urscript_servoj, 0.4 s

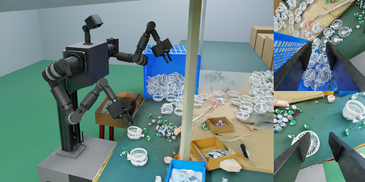R joints 121 -87 32 112 -10 -111 -116, 420 -275 118, 64 -14 -76, -21 -98 0, 37. L joints 1 108 64 79 -140 125 65, 492 376 368, 51 2 -86, -53 -78 -34, 28. Camera 959 -1611 856, -33 88 -34, 94 35 0
servoj([2.1154, -1.5152, 0.5582, 1.9566, -0.1826, -1.9412, -2.0198]) # right
rq_move(146) # right
servoj([0.0125, 1.8775, 1.1237, 1.3713, -2.4358, 2.1865, 1.1383]) # left
rq_move(171) # left

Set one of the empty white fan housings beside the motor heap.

rq_move(145) # right
servoj([0.0562, 1.8773, 1.0655, 1.0203, -2.4655, 1.9009, 0.9078]) # left
rq_move(178) # left
